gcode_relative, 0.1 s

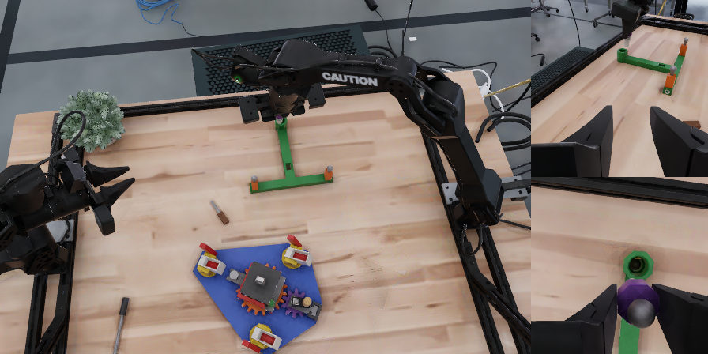R 268 -66 93, 28 2 -96, 13 -99 2, 24. L 108 258 167, 45 -83 -32, -88 -48 0, 23. Camera -247 8 884, 41 -3 -91, -10 -99 -2

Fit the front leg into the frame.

T1 G91 G1 X3.0 Y-0.9 Z-1.8 A0.0 B0.1 C-0.9 S12.7
T2 G91 G1 X0.0 Y0.0 Z0.0 A0.0 B0.0 C0.0 S22.7
